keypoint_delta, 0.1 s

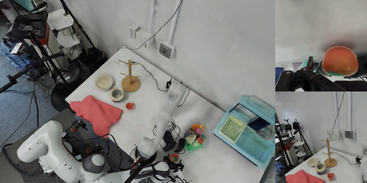R 281 1462 200, 35 61 71, -90 0 44, 88. Camera 1484, 1 89 45, 100 -1 0

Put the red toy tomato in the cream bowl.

R499500500495502501503501497
